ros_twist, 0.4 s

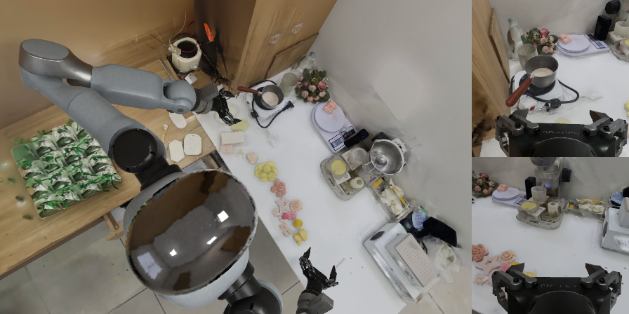R 301 -348 154, 79 20 -58, 26 -97 1, 102. L 400 272 165, 70 -28 -66, -38 -92 -2, 102. Camera -5 -4 1174, 26 12 -96, 78 -61 14

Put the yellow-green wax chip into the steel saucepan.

right_twist: {linear: {x: 0.000, y: 0.000, z: 0.000}, angular: {x: 0.00, y: 0.00, z: 0.00}}
right_gripper: {position: 0.102}
left_twist: {linear: {x: -0.038, y: -0.145, z: -0.133}, angular: {x: 0.09, y: 0.45, z: -0.06}}
left_gripper: {position: 0.102}
